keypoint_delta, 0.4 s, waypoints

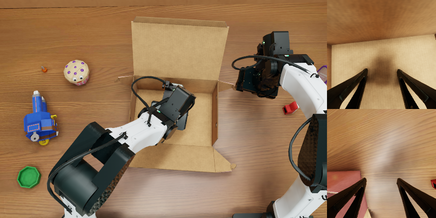R 260 831 380, -15 96 23, 97 19 -17, 63. L 23 886 322, 9 87 49, 98 0 -19, 59. Camera 902, 0 94 35, 100 0 0

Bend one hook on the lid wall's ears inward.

R485500483513502510501499495 L496509498502506490494505493
